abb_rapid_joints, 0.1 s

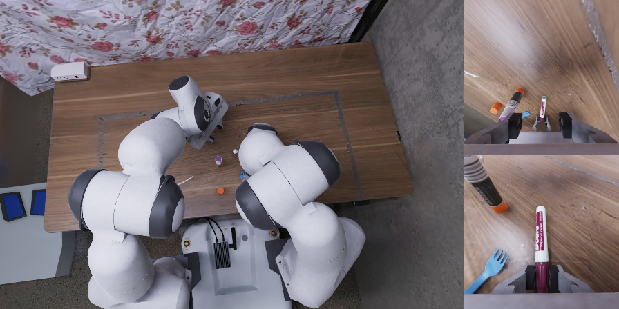R joints 41 26 -20 -146 133 156 -106, 372 -144 16, 31 31 -90, 70 -71 0, 16. L joints -18 23 -4 -121 -29 131 -5, 487 -5 140, -26 -31 -91, 76 -65 0, 45. Camera 75 -7 1195, 29 -4 -96, -15 -99 0
T_ROB_R: MoveAbsJ [41.3,26.2,-20.0,-146.4,132.7,156.4,-106.1], vmax, fine, tool0;
T_ROB_R: g_MoveTo 16.1;
T_ROB_L: MoveAbsJ [-17.8,22.5,-4.2,-120.6,-28.6,131.2,-5.5], vmax, fine, tool0;
T_ROB_L: g_MoveTo 44.7;

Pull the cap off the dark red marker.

T_ROB_R: MoveAbsJ [40.7,25.3,-20.3,-146.7,130.5,156.6,-105.3], vmax, fine, tool0;
T_ROB_R: g_MoveTo 10.1;
T_ROB_L: MoveAbsJ [-18.3,23.8,-4.8,-119.6,-28.7,131.9,-6.3], vmax, fine, tool0;
T_ROB_L: g_MoveTo 44.9;
